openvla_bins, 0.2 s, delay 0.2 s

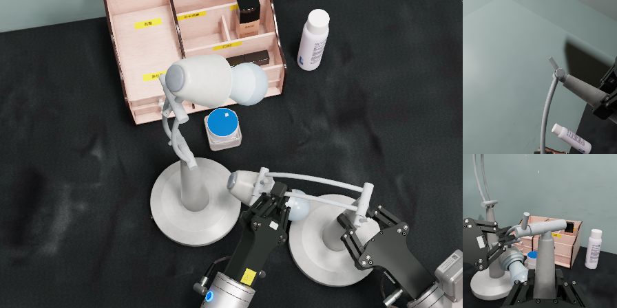R 173 85 849, -63 -74 25, 78 -59 21, 27. L 71 50 831, 45 -89 12, 53 37 76, 8. Camera 1003, 0 -35 -94

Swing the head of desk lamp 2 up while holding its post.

128 128 128 128 128 129 54 128 124 116 145 104 131 10
